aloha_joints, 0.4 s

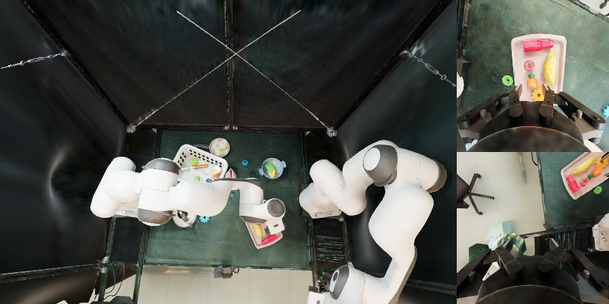R joints 43 -18 40 -146 15 131 33, -421 -372 221, 0 0 -100, 98 -20 0, 85. L joints -20 37 10 -101 -8 137 21, -93 -193 72, 1 1 -100, -36 93 0, 48. Camera -232 -28 1377, 35 1 -94, 0 -100 -1
[-0.349, 0.638, 0.170, -1.768, -0.144, 2.390, 0.367, 0.56, 0.745, -0.314, 0.696, -2.549, 0.267, 2.284, 0.575, 1.00]

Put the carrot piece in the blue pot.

[-0.293, 0.742, 0.144, -1.601, -0.208, 2.212, 0.392, 0.56, 0.745, -0.314, 0.696, -2.549, 0.267, 2.284, 0.575, 1.00]
